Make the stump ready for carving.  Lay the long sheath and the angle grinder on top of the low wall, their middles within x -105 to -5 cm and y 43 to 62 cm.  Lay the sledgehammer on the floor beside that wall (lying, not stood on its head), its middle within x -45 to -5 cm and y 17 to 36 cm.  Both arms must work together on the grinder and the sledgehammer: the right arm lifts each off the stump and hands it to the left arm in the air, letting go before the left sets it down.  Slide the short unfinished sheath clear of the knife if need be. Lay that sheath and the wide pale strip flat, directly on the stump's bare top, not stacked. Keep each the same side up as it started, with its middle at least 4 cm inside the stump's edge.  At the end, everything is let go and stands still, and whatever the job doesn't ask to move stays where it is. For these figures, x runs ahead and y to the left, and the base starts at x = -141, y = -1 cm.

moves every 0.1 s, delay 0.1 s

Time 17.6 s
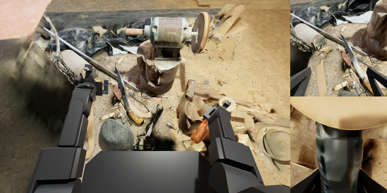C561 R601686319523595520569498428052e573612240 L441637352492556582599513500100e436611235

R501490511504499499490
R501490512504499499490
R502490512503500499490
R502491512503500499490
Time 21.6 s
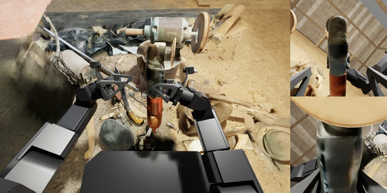C561 R510601322406485532516563576052e573613235 L488600325594468512488436424100e421602253

R497495501499501506490
R496494501500500506490
R496493500500500506490
R496493500500500506490
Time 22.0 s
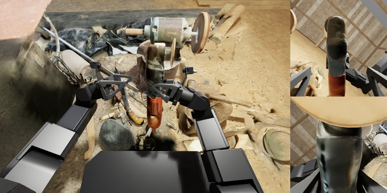C561 R510601322407484532515564575052e572613235 L488600325594468512488436424100e421602253

R496495501500501505490
R497497500500500503490
hold
hold
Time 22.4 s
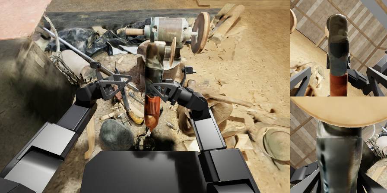C561 R508600322407480532513564575052e571613235 L488600325594468512488436424100e421602253

hold
hold
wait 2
L509497501
L516494502
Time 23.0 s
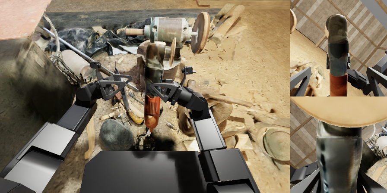C561 R508600322407481532513565575052e571613235 L490602325595471511489435425100e424603253

L528485504
L537479504501500497500
L539475504502500496500
L537476503503500496500
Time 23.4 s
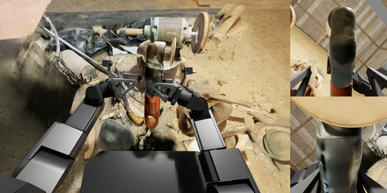C561 R508600322407481532512565575052e571613235 L503599327595472511489434426100e429605254

L529479504502500497500
L522482503502500497500
L516485502502500498500
L514488502
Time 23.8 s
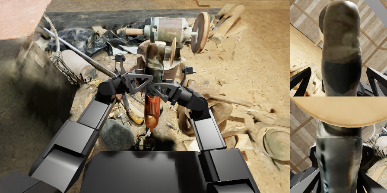C561 R508600322407481532513565575052e571613235 L512595328595470511488434425100e436607256

L508489501502499498460
L504490500502499498460
L501492500501500498460
L500493500501500498460
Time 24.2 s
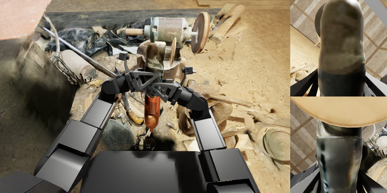C561 R509600323407481532513565575052e571613235 L515593328595470510488436425052e438607256

L500494501500499498460
L500494501500499498460
L500495501500499499460
L500495500
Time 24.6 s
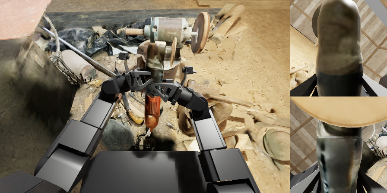C561 R509600323407480532512565575052e571613235 L515593328595470510488435425052e439607256

L500496500
L500496500
L500496501
L500497500
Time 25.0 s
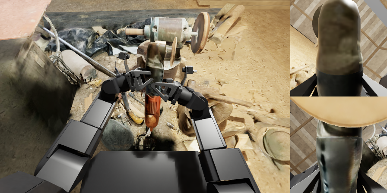C561 R509600323407480532512565575052e571613235 L515593328595470511488435425052e439607256

L500498500
L500498500
R500502499
R500502499
R500502499
R500502499
R500502499
R500511499
R500520499
R500530500
R500537501496500499490 L500498502
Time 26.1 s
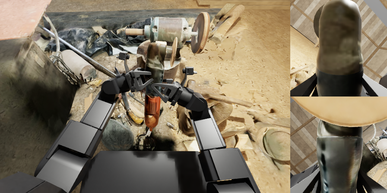C561 R509601322408477531512561579052e571613236 L515593327595470511488435425053e439608255

R500540502494500499540 L499495502
R500542501492500498540 L500493501
R509540498490500498540e511498498 L499490500504501498490
R518539493489500498523e519498491 L500487499505501498490
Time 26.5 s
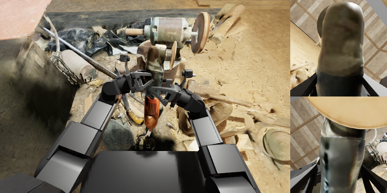C561 R510603323409473530510557582095e574612238 L514595328595470512488433427054e439608255

R534542485489500496508 L500489501504501499490
R545545482488501496500 L501491501503501500490
R552546483483504497500 L491491497502499502490
R555545486479508498500 L480493493500497504490
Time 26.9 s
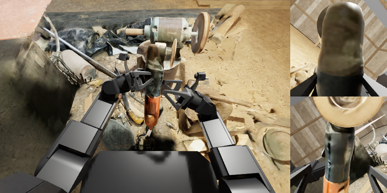C561 R527606320410473535513561578100e583611232 L514592328595471512489433426054e435607253

R551535494475514499500 L460494486499495508490
R549522502473520501500 L447497483497493512490
R545511503475520503500 L434494479497492514490
R543510503476519503500 L429489477497491514490
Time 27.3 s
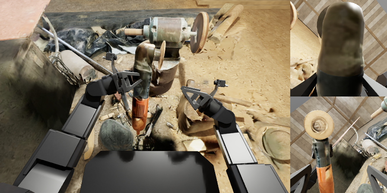C561 R545608324424484563526582551100e588609220 L494593323597489524508427432054e420603241

R542511504477519503500 L428486476498491515490
R542512502477519503500 L430487475498491516490
R539514502477518504500 L431488475497491516490
R537513501478517504500 L430490476496491516490
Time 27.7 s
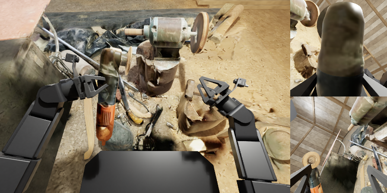C561 R559605329442498581531592525100e588609213 L470590316594507535528426439054e402593227

R534514502479517505500 L428491477496491517490
R533515501479517505500 L425492479495490517490
R532516502479516505500 L426492478494490518490
R533513503480516505500 L426493478494491518490
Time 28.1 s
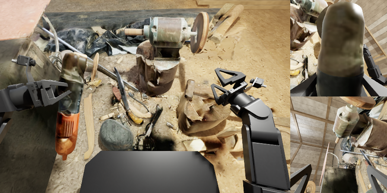C561 R574604332465519592527596490100e586609214 L440587306583532545553431451054e387575209

R533510507481516505500 L426492477494491518490
R532509507481516505500 L425492477494490518490
R532512506481516505500 L425492474494490517490
R533512506481516505500 L424492474494489517490
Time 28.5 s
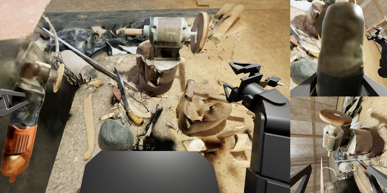C561 R585601335483535592518593468100e586610222 L419585296571550549569440460054e383562196

R532513506481515505500 L421493473494488516490
R531512506482514504500 L419494471494487516490
R527514503485510503500 L420497467493486515490
R520516501488507503500 L421497463493486515490
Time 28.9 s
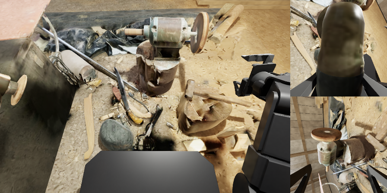C561 R595597339498549587506587451100e588609235 L394583284554566552584453472054e385554183

R512524497489504503500 L422496461493487514490e502464476
R507525496492501502500 L423494459494487513490e500458478
R506528495491501502500 L422496455490487515490
R506530494491501502500 L421494458492486515490
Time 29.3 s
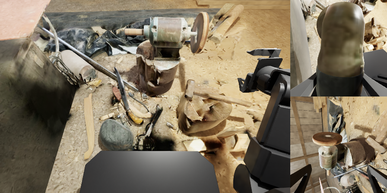C561 R597596340500550586504586450100e589608239 L368583265532579552595471486054e388544173

R506529494491501502500 L422490457495486513490e500469490
R506529494491501503500 L422492454493486513490e497463493
R505523496493501502500 L422494449490486514490
R503515497495500501500 L423490455493486513490
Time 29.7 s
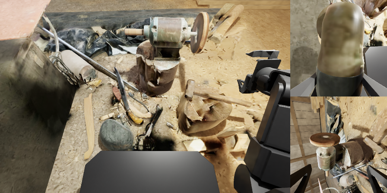C561 R598600340500554584503584446100e590608238 L345582248511587549599488498054e389538169

R502510497497500501500 L432491464496488511490e492485506
R501506497 L440498469495488509490e491487509
R499504498 L458513479494492506490
R499502499 L471522488497494503490
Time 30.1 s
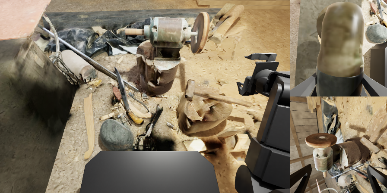C561 R599602339500556583503583444100e590608238 L331586238498589545600499506054e389539170

L483524497499496501490
L487522496498496501490
L490515493499495501490
L493511491498495500490
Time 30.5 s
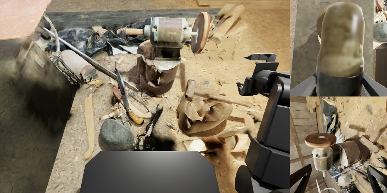C561 R599602339500556583502583444100e590608238 L331596239498588547600499506054e390545171

L494508491497496501490
L494505495497497502490
L492497499498498502490
L491497497497498501490
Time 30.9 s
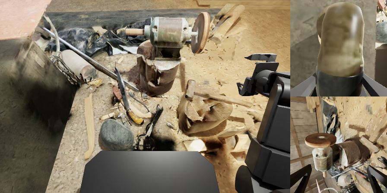C561 R599602339500556583502583444100e590608238 L333600238498588547600499507053e391548170

L489497494497498501490
L489497494497498501490
L488497493497497501490
L488497493496497501490
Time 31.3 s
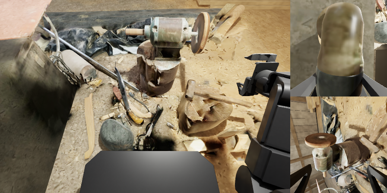C561 R599602339500556583502583444100e590608238 L333600238498588548600499507053e391548170

L489497493496497501490
L491497495497498501490
L495497497
L496497499
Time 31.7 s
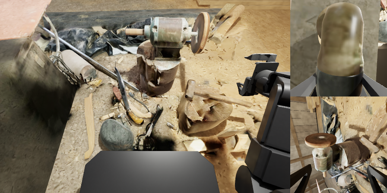C561 R599602339500556583502583444100e590608238 L331600237496589545600499509053e391547171

L498498500
L499498501
L500498502
L499498502
L500498502
L500498502
L500498501
L500498501
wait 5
L500499501501500500538
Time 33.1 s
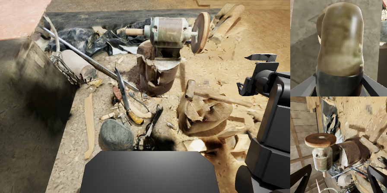C561 R599602339500556583502583444100e590608238 L330600237496589544600500510053e390546171

L500500501501500500538
L501503499499500500533
L506518488495499497513
L505517487496498497500
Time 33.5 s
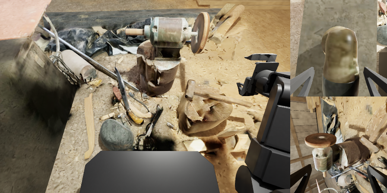C561 R599602339500556583502583444100e590608238 L329596241495588548600502507090e389546172

L502512489498498498500
L501508491
L500504496
L500492497
